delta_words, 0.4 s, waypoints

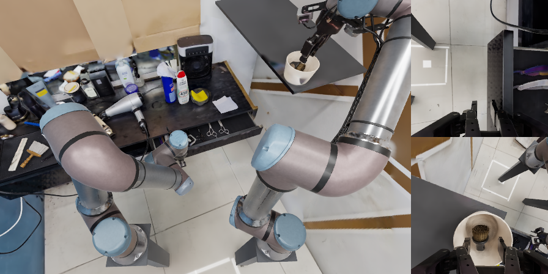R 357 498 653, -9 99 10, -75 0 -67, 49. L -124 1059 542, -7 97 22, -33 -23 91, 25. Camera 1035, 1 84 54, 100 -1 0

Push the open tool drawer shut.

R up 13 tipaway 0 open 1 L left 11 away 30 tipaway 0 close 1
